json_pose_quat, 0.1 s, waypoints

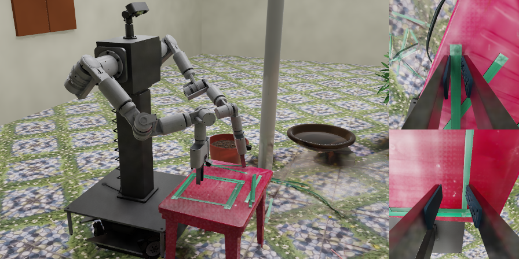R 432 -210 91, 0 0 -100, 2 -100 0, 32. L 548 166 21, 18 7 -98, 36 -93 0, 14. Camera 937 -1679 898, -32 88 -34, 94 34 0
{"right": {"position": [0.432, -0.210, 0.091], "rotation": [0.000, 1.000, 0.009, -0.002], "gripper": 0.032}, "left": {"position": [0.548, 0.166, 0.021], "rotation": [0.019, -0.978, -0.182, -0.096], "gripper": 0.014}}

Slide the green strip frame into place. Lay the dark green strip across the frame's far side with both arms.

{"right": {"position": [0.432, -0.207, 0.095], "rotation": [-0.001, 1.000, 0.008, -0.001]}, "left": {"rotation": [0.018, -0.979, -0.180, -0.096], "gripper": 0.000}}
